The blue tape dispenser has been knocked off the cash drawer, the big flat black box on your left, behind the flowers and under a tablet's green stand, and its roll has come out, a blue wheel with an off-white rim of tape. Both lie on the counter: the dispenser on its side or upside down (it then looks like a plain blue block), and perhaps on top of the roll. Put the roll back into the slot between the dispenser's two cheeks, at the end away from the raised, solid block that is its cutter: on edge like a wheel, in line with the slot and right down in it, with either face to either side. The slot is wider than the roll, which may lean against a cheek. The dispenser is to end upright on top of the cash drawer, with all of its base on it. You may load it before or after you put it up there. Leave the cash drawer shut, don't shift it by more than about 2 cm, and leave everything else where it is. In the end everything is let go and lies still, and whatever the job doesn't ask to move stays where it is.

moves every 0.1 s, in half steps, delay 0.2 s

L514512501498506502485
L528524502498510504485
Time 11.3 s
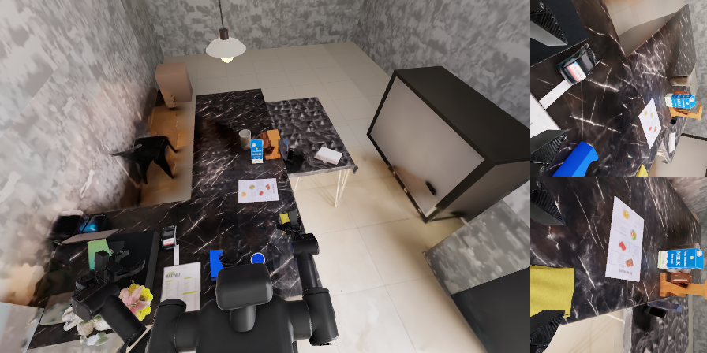C551 R534810427480559578597501525103e558770294 L350779354535558573590499457104e396763261

L560554503494522508487e498494464
L584578505489532511494e493490455
L600596498485540513500
L606598502485542513500
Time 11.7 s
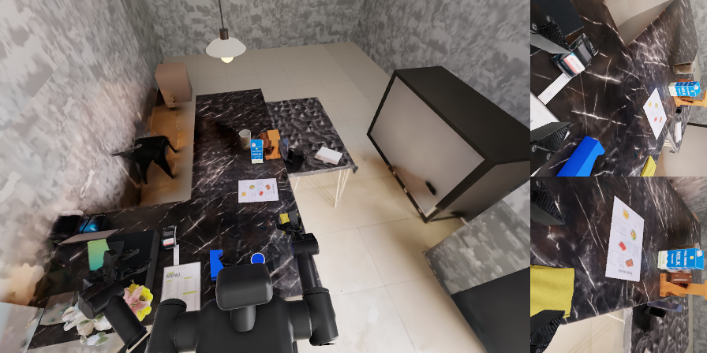C551 R534810427480559578597501525103e558770294 L360788356542563566583503444088e397762259

L608600504485542513500
L608596504487542513500e484490495
L606596504487540513500e480488503
L606598500485542515500
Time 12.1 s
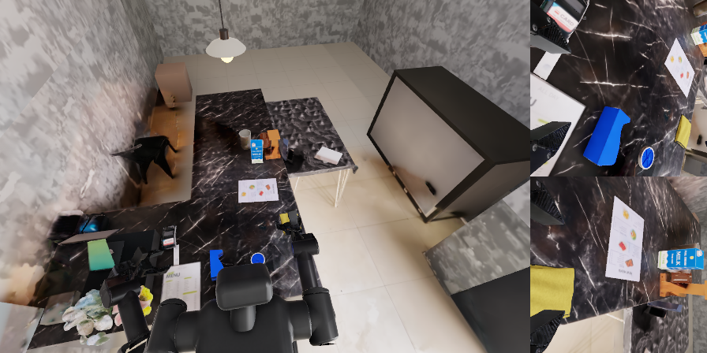C551 R534810427480559578597501525103e558770294 L382807358552572546562505422088e396762257

L604596504487542515500
L604588508489542513500
L588572509491534512500
L572558510493528510500
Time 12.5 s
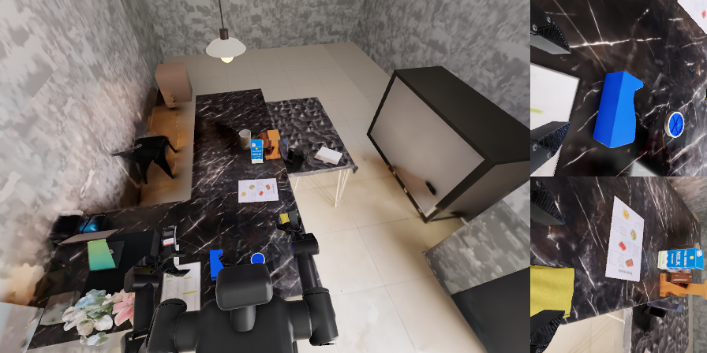C551 R534810427480559578597501525103e558770294 L403827358553581523536502407088e395762262

L548538509496518506500
L532524508498512502500
L514510505500506502500
L504504502
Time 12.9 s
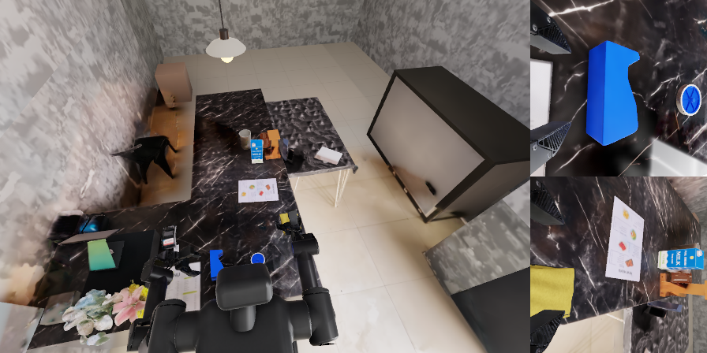C551 R534810427480559578597501525103e558770294 L414836359552584512522500402088e396763268

hold
hold
R500500500500500500487 L508514500
R500500500500500500487 L516526503
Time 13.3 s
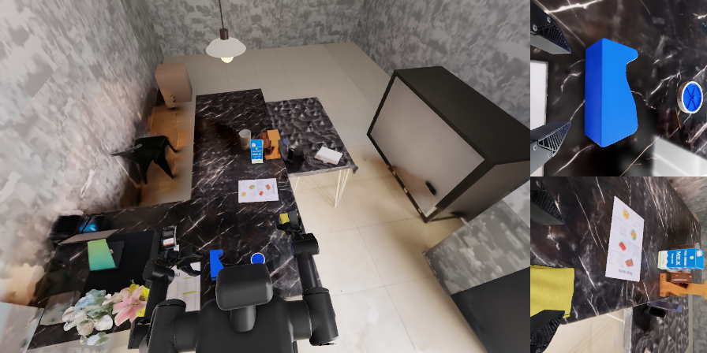C551 R534810427480559578597501525103e558770294 L414836359552585512521500402088e397763270

R500500500500500500489 L526540502
R500500500500500500495e532494504 L532548504
Re538492506 L536536504
R506500500 L538520504
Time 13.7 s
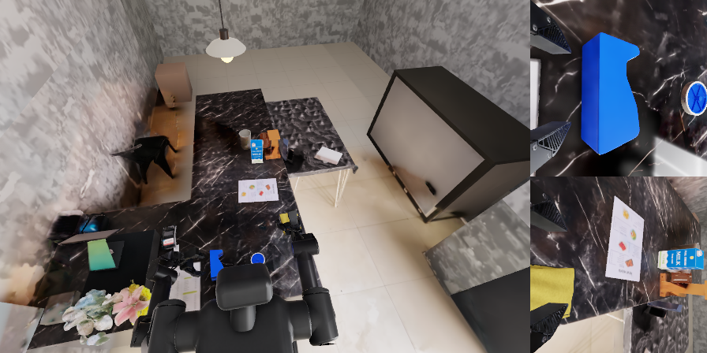C551 R533810427479559578597502524090e559770294 L418844360551585512522501402088e399764271

L542508508
L547504511
Re534492506 L563498514
Re536490506 L581498515
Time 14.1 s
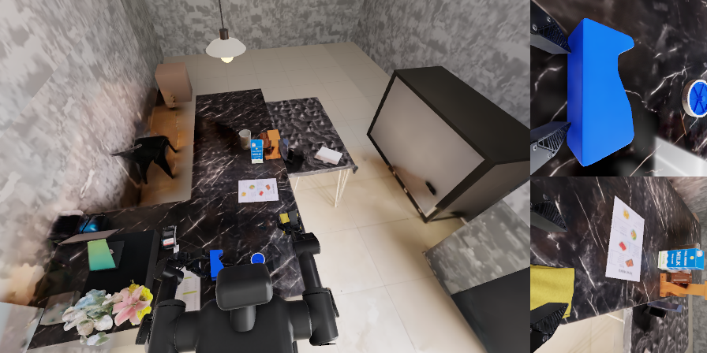C551 R534810427479559578597501525090e562769295 L424847361550586512522500403090e403766272

R491506489496500498500 L589500515
R469508478492500500500 L585498515
R435512452484498501500 L583496515
R410518431476498501500e476504505 L583496513
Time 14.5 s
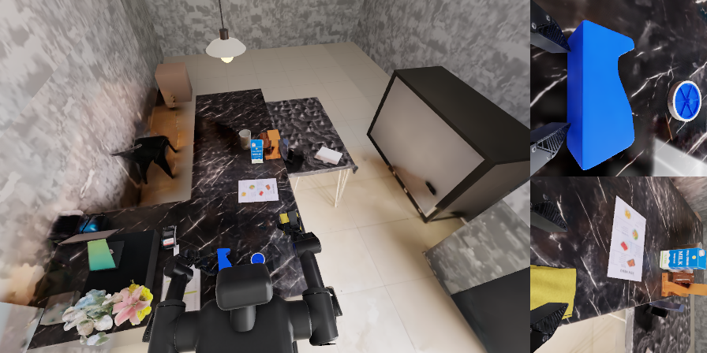C551 R532811425480561577597500525090e564769295 L437847364550586512523500403090e408768274

R500500500500500500500 L500500500500500500500
R500500500500500500500 L500500500500500500500
R503514482492504498500 L484504495
R467500484496498504500 L490502495
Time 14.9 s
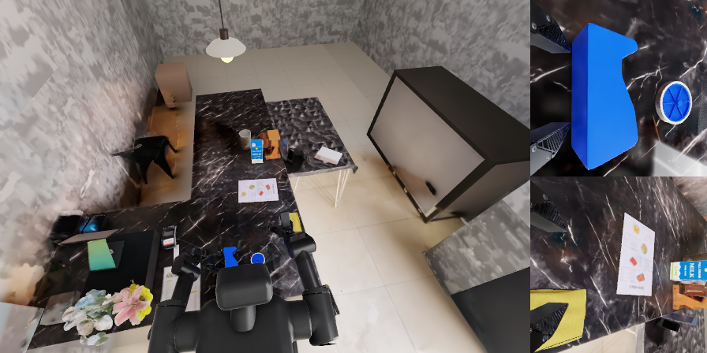C551 R528814420483567572597501523090e561769295 L441847365549586512523500403089e411769274

L490502497
R498502496e494502498 L496502498
Re496502498
R494502496
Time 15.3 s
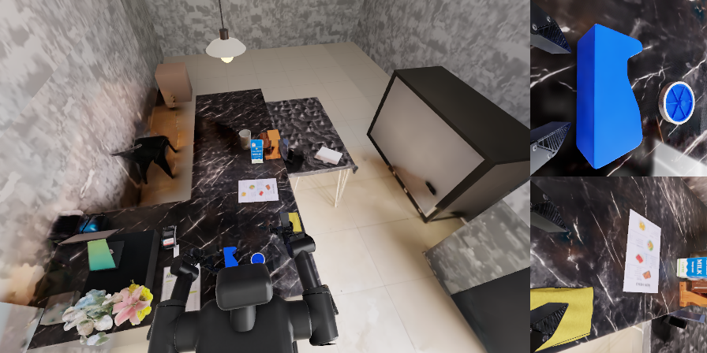C551 R524814418481568571597502524090e561769295 L440847365549586512523500403089e411769274

hold
hold
hold
hold
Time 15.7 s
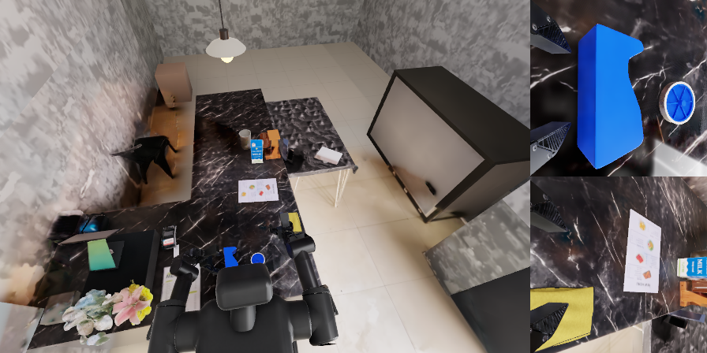C551 R523814418481568571597503524090e559769295 L440847365549586512523500403089e410769274

R485504487496498500500 L492484498
R469506476494498500500 L482468495
R435510452488498501500 L460436494
R406518430482498501500e458506494 L445412489
R385520417478498503500e446506495 L428396490
R387520415478498501500 L425392488
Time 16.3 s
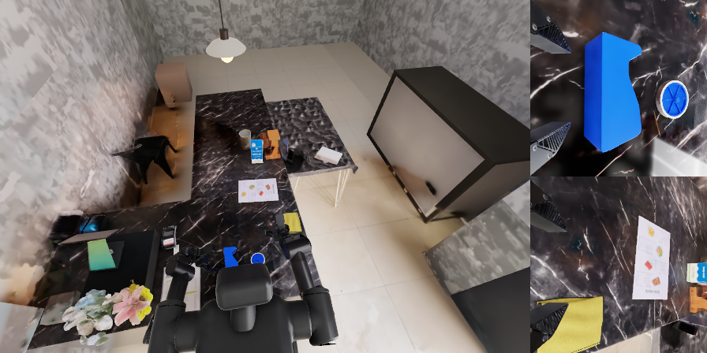C551 R512817409480574565597505524090e554770294 L433835363550586511523499403089e406767271

R379516415478496501500 L428402490
R377520413476496501500 L436412490e437464486
R391524418476496499500 L456438491e439464488
R390522420478496499500 L462460494
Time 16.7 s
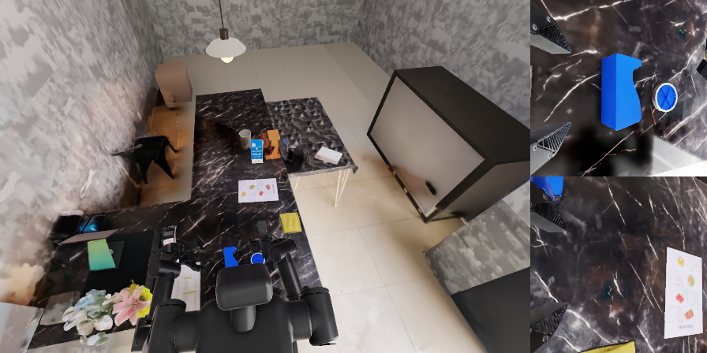C551 R485821388480585549597510524090e544770295 L419813360551586512523500403089e397763267

R391522418478496499500 L484482495
R391524418478496499500 L494492500e472480496
R406520432482496497500 Le468476498
R423516445486496497500 L496500496
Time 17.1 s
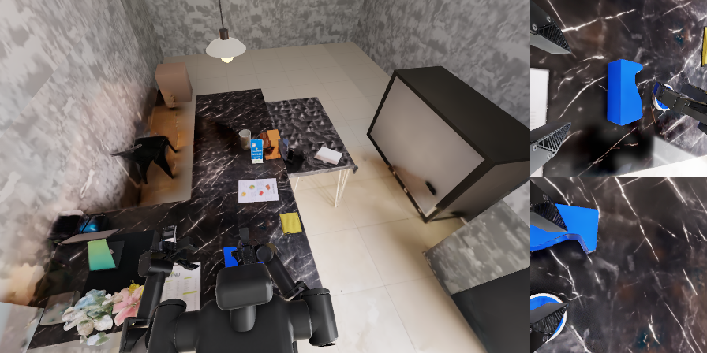C551 R465825373479591535596514522090e541769300 L416810360550586512524500403089e390759266

R450508465492498498500
R471506478496498498500
R486502493 Le482486501
Le482486501
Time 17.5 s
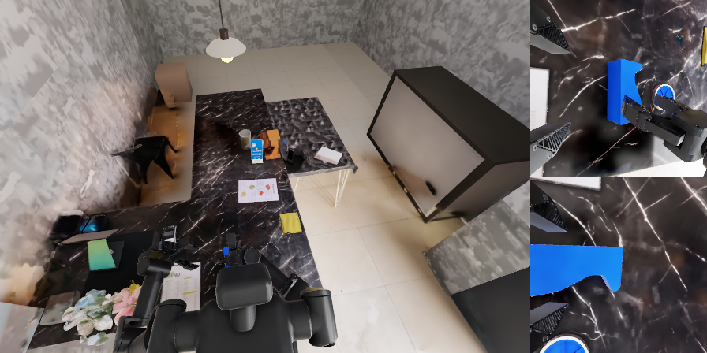C551 R453828364479594528596515523090e539766306 L415810359549586512523500403089e387756266

L496502498
hold
hold
hold
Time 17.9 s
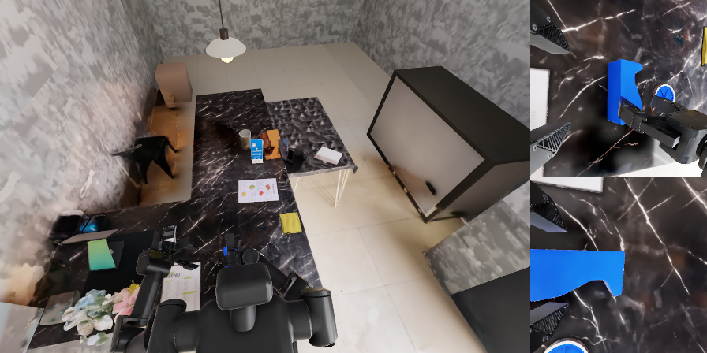C551 R453828364479594528596514523090e538766307 L415809359549586512523500403089e386755266

hold
hold
hold
hold
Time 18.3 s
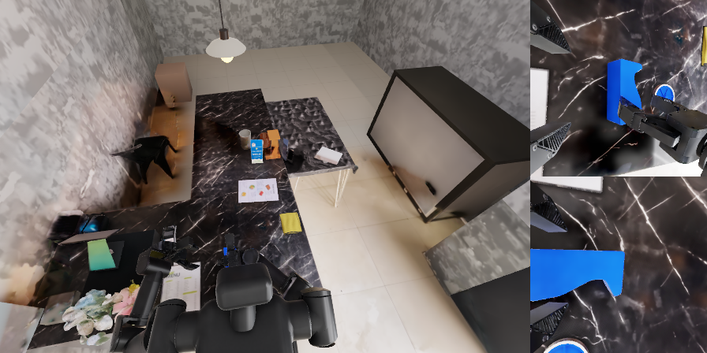C551 R453828364480594528596514523090e538765308 L415810360549586512523500403089e386755266

R496508508498498500500
R491518518
R489538525498500500500
R485556525e493474548
R489562521
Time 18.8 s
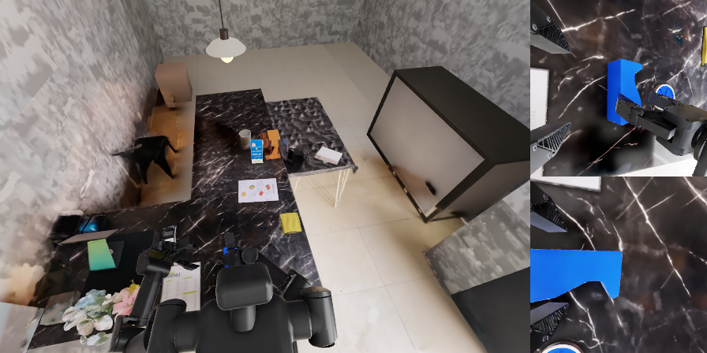C551 R451832367479594526596516523090e538763312 L415810360549586512523500403089e385755266

R495560522
R495542514
R497526512
R498512506
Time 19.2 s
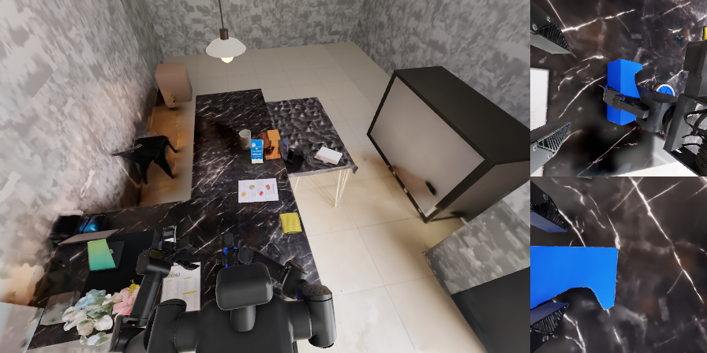C551 R449844370479594525596515523090e536759319 L415810360549586512523500403089e385755266

R502502504
hold
hold
R500500500500498500460
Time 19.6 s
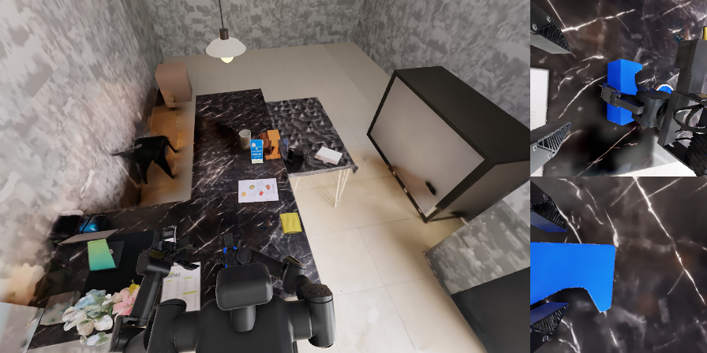C551 R449845371479594526596515523090e535757321 L415810360549586512523500403089e385755266

R500500500500498500460
R500500500500500500460
R500502500500500500460
R498500498500500502460
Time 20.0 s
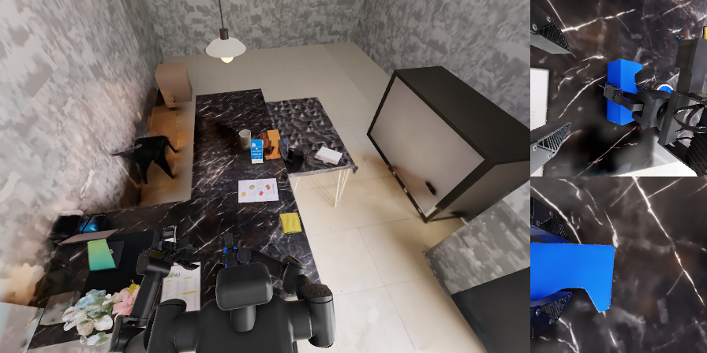C551 R449845371480594526596514523055e535757321 L415810360549586512523500403089e385755266

R498500498500500502460
R498500498500500500460
hold
hold
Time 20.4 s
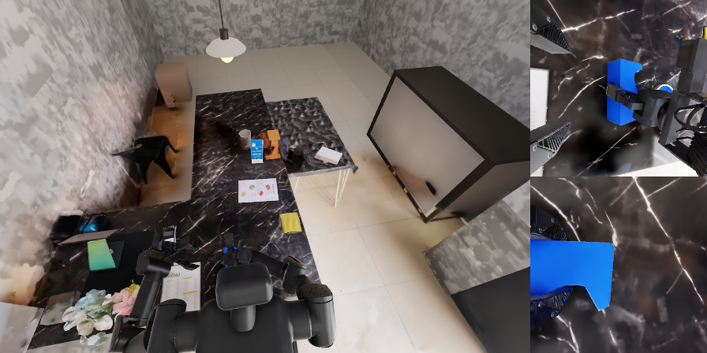C551 R449845371479594526596515523055e536757321 L415810360549586512523500403089e385755266

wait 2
R498490498 L504498500
R498480498 L510498503
R498452502502498500490 L516494503500500498500
R499426510506496500490 L520492505e490492507
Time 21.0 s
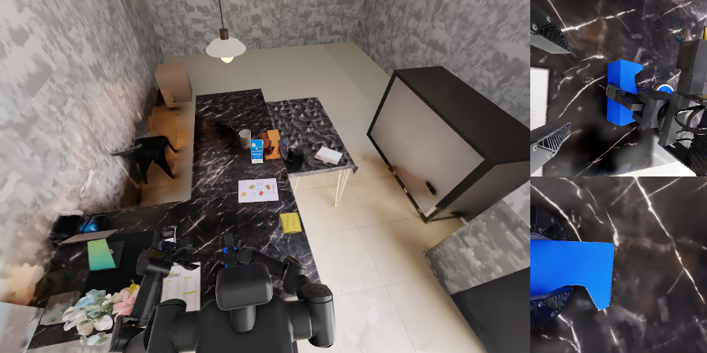C551 R449844370480595525596514523055e537757322 L416810359549586511523500403089e385755266

R501428512514492499490e531488522 L530490508498500496500e489492511
R507438514520488495490e531486524 L534488506
R517458515531480488490 L545484511498502496500
R519468513537476486490 L553482511498502494500
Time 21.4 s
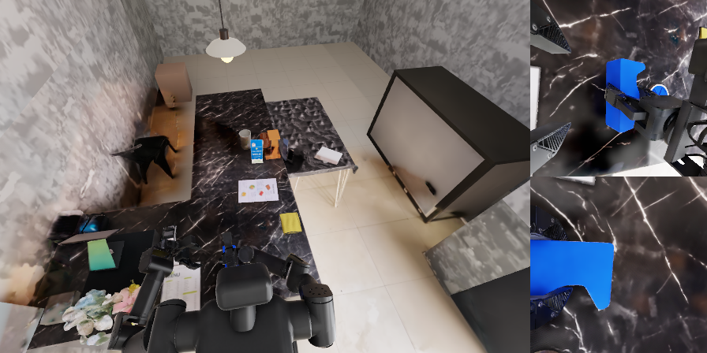C551 R451833370481593531595509529055e541757323 L421808360551585511524498403089e385755268

R524476507541472484490 L557482513500500494500
R525474509545470483490 L559480513498500494500e507504524
R527474510545470481490 L561480514498500492500e504502528
R527474510545470481490 L559478515500500494500
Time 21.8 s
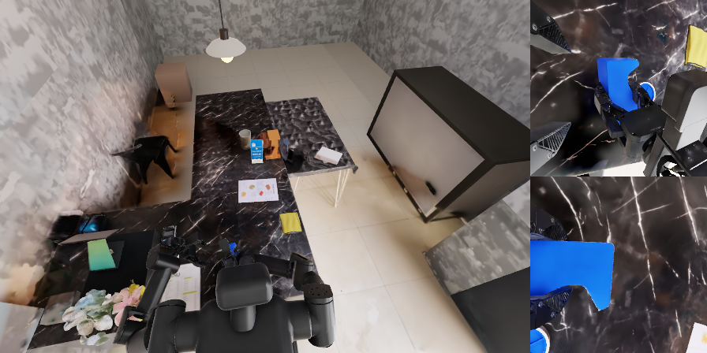C551 R456829372484583553588487547055e548756324 L432806362555583509525494403089e387756272

R529474510545470483490 L561480514498500494500
R529474510545470483490 L563480514498502494500
R529474510547470481490 L559478515498502494500
R529474510547470481490 L559478515500500494500
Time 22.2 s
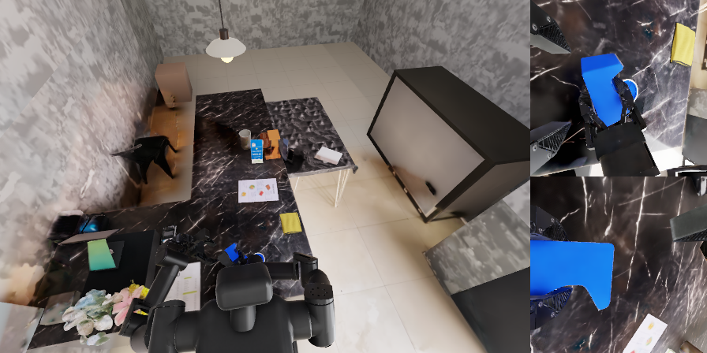C551 R462825373480565573572459556055e555755326 L443803364558581507525491404089e390758277

R529474510545470481490 L555480513500500494500e510502529
R529474512545472481490e534492502 L551482511498500494500e508500527
R529472512547472483490e534492500 L539484510500500496500
R532476506545472483490 L539484510500502496500
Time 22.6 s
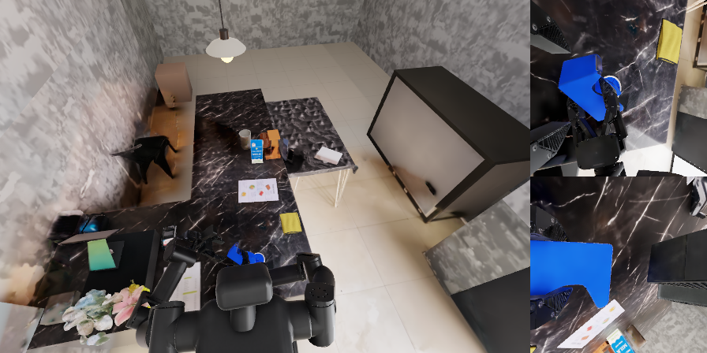C551 R468821374470542586552432552054e561752327 L454800366562579506525487404089e393759283

R530478506545470483490 L536486508500502496500
R529472514547472483490 L529488510
R527476516539478484490 L522492507500500498500
R523478513533482488490e522488503 L516492505
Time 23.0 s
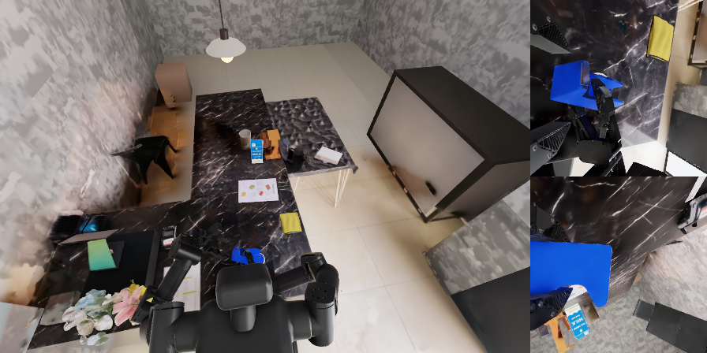C551 R473818373455520587532413536054e566750328 L461798368564577505524487404089e396760286

R513478513524488493490e518494497 L512494505500498498500
R513488511514494497490 L510496505
R504488506508496498490 L508496502e494494506
R500486508 L504498502e492494506
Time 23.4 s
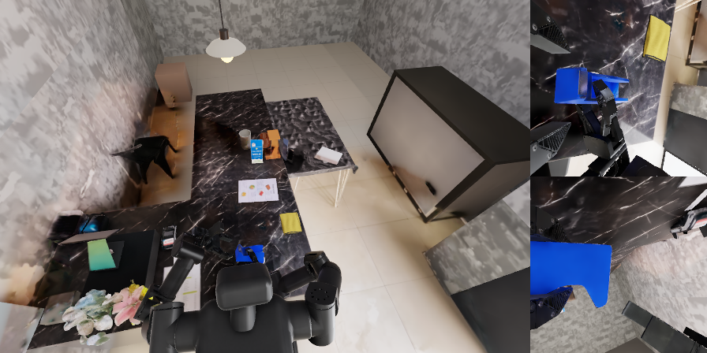C551 R477817374447510584523406525054e569748329 L463797368564576505525486404089e397760288

R497482510
R498484508
R498484508
R500488506
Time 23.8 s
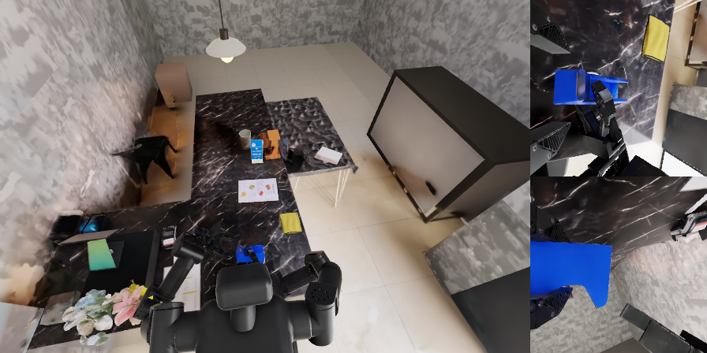C551 R477817374446510584522406525054e569748329 L464797368565576506525486404089e396760288

R500492506
R498494504
R498496502
hold
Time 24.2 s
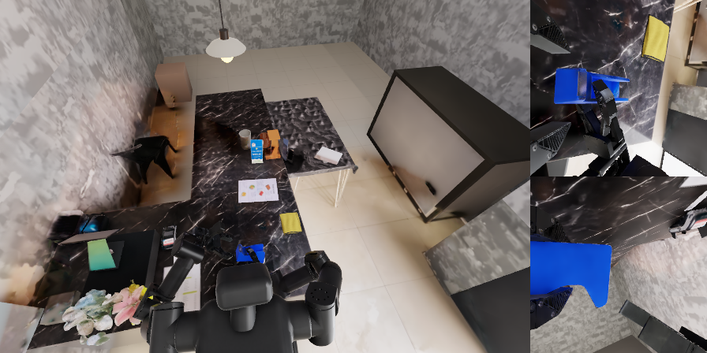C551 R477816375447508584522405524054e569748329 L464797368565576506525486404089e396760288

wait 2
L508510502498504498500
L518522505496506498500
L536544506492506496500
L552560509490508493500
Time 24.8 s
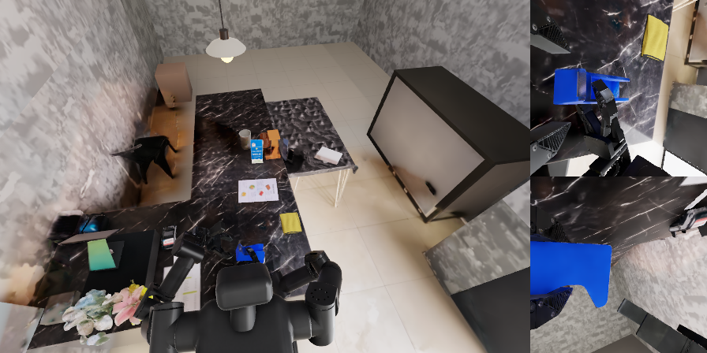C551 R477815375447508584523405523054e569748329 L465799369565576504523485404089e398760289

L558564503492506496500
L556558501
L552554497
L548552495
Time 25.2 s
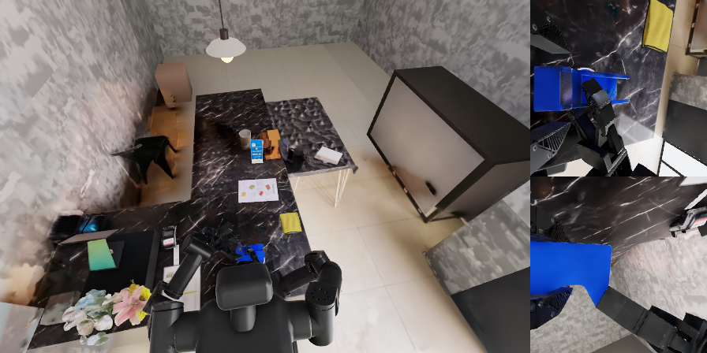C551 R477815375446508584523405523054e569748329 L475811371567575499519482404089e405762292

L536538494
L526526494
L512514497
L504506496
